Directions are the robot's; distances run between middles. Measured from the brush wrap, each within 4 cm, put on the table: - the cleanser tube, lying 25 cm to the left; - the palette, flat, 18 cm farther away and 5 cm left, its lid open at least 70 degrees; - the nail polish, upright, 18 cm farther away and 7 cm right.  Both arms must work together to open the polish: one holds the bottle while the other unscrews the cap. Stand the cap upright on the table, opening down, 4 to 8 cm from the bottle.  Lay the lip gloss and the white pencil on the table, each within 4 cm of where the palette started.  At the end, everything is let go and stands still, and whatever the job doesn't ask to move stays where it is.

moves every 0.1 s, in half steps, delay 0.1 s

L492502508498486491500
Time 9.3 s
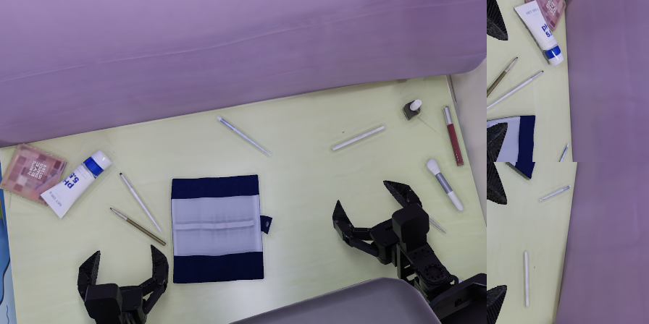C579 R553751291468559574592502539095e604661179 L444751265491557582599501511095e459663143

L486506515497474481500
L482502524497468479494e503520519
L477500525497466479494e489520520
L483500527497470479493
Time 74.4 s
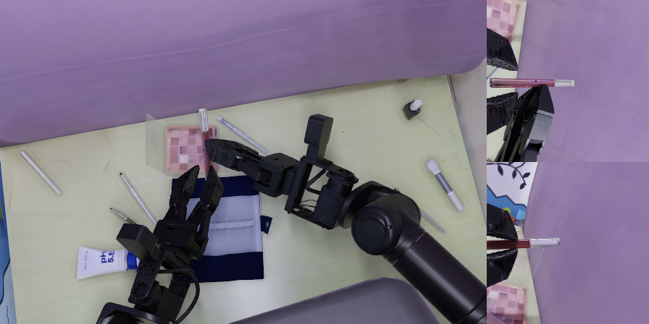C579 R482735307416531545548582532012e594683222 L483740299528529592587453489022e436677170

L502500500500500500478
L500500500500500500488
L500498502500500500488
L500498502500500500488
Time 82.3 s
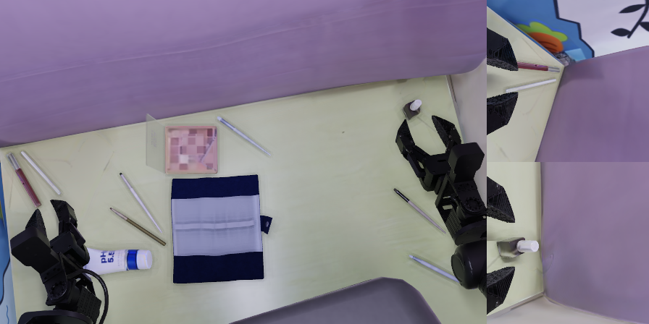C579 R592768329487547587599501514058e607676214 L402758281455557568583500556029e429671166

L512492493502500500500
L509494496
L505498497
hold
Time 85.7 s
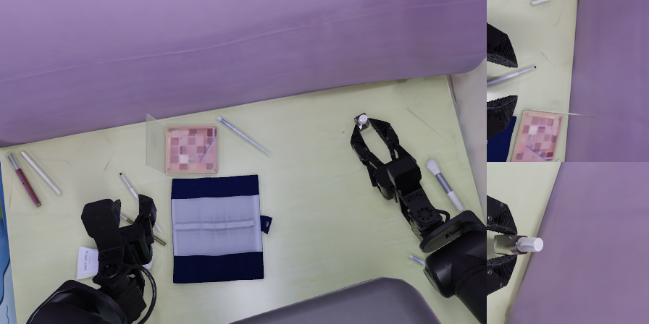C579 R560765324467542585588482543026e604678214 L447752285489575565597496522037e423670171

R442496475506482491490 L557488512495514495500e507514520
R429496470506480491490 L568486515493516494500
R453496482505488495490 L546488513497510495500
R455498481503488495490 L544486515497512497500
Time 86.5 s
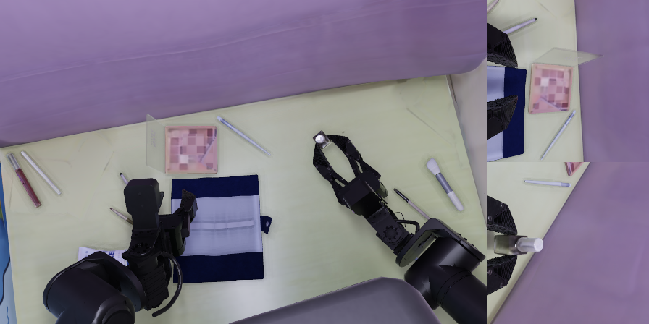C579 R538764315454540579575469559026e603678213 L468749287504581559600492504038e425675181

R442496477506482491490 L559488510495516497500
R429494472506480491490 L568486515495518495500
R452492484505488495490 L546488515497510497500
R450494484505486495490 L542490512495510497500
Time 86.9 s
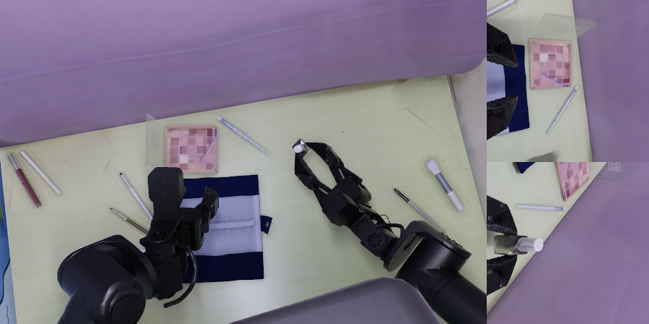C579 R527763310448539576566462565026e602679214 L479747288512583554599489495038e428678187

R440496477506482491490 L557492510493514496500
R430492475506482493490 L562488515495516497500
R449494481503488497490 L544490513497512497500
R460496486503488497490 L534492513497510497500
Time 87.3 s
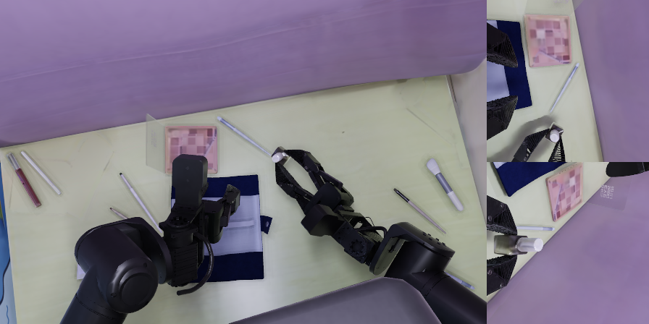C579 R516762306443540572557456570026e600679214 L490746290519585549598486485038e431680194

R462498487503488495490 L533496508497508497500
R464496487503490495490 L533494510497508497500
R468496488503492497490 L525496506496506499500
R474498489502492499490 L518496509498504500500
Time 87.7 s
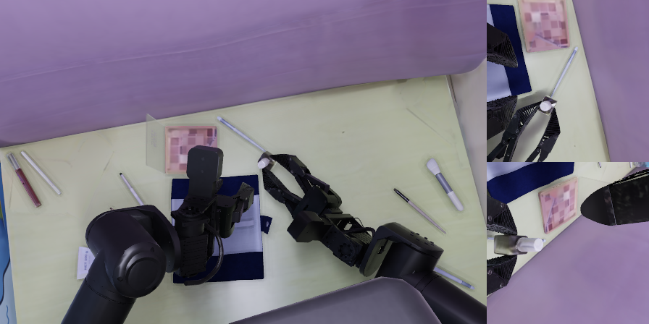C579 R510761303440540569550452572026e599680215 L496745290523586545597484481038e434682199

R479500493500494498490 L517498504499504498500
R483500494500494498490 L516498504
R483498494 L516498504498504500500
R485498494502496499490 L516498504
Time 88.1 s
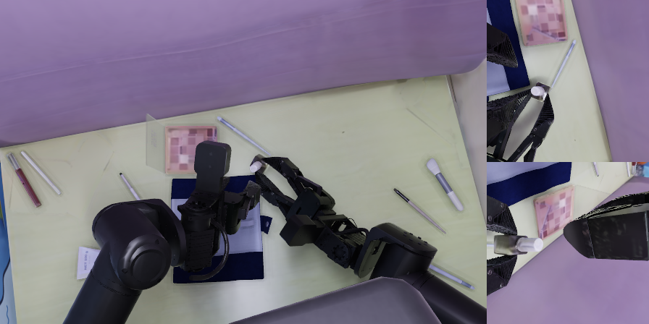C579 R507761302438541567547451573026e599680215 L499745291525587544596483478038e436682201

R483500494500494498490 L511498505500504500500
R486500497 L510498502
R494500501 L505498503
hold
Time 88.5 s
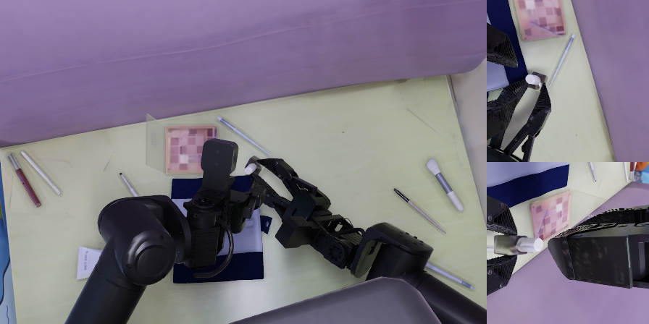C579 R505761301437541566545450574026e598680215 L501744291526587543596483477038e437682203

hold
hold
hold
hold
hold
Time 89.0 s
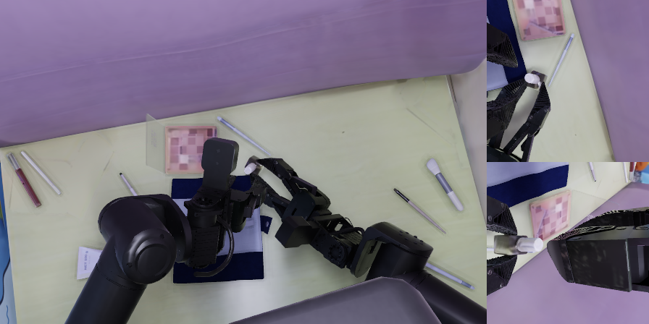C579 R505761301437541566545450574026e598680216 L501744291526587543596483477038e437682203

hold
L502516517
L503530530
L500524525
L504520517
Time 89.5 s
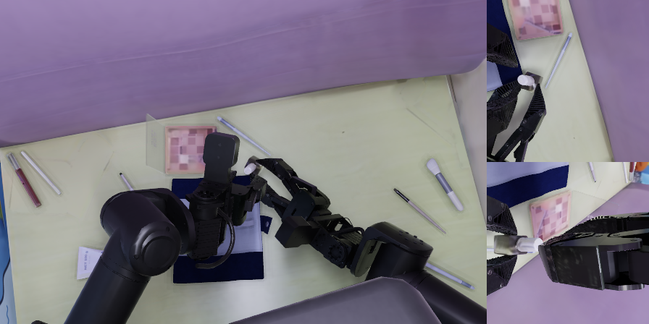C579 R505761301437541566545451574026e598681216 L501748295525587543596483477038e438683206

L506522516
L505518512
L504514509
L506514510
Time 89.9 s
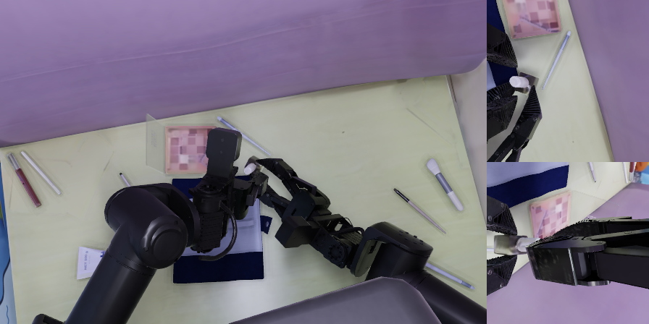C579 R505761301437541566545451574026e598681216 L502752297525587543596484477038e439683208

L506514510
L504512507
L503506505500500500462
L501502502500500498462
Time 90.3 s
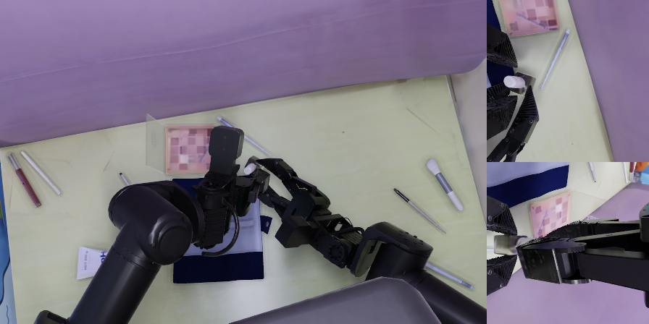C579 R505761301437541566545451574026e598681216 L503754298525587543596483477030e439683209

L500500502500500498470
L500500502500500500485
L500500502500500500485
L500500502500500500485
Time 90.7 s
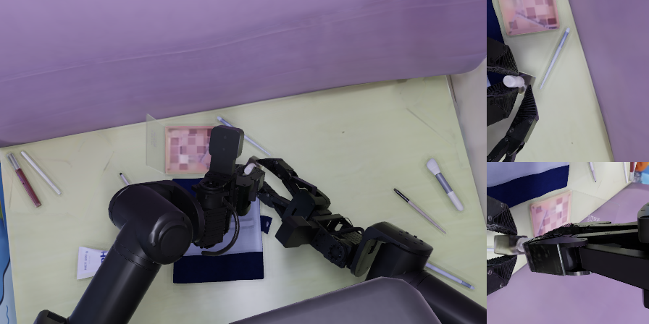C579 R505761301437541566545451574026e598681216 L503754298526587543596483476015e442684207

L498500501488462481490
L498500501478426464490
L499502498472408454490
R499502496 L499504496472408454490e574514434
R499502496 L499504496472408454490e568506443
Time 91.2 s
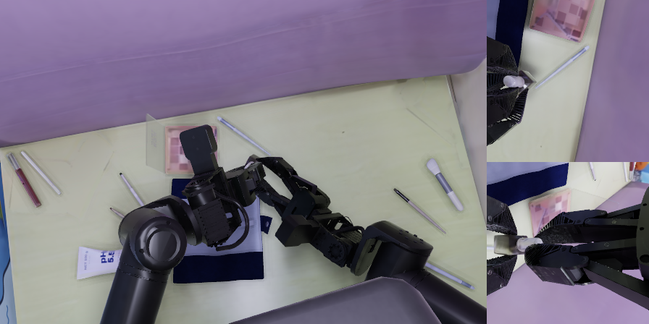C579 R505761302437541566545450574026e598681216 L503754299526586543583457536015e455686197

R499502496 L499504496472410456490
L499504496472410456490
L499502496472410454490
R497498497 L497502497472410456490e514496483
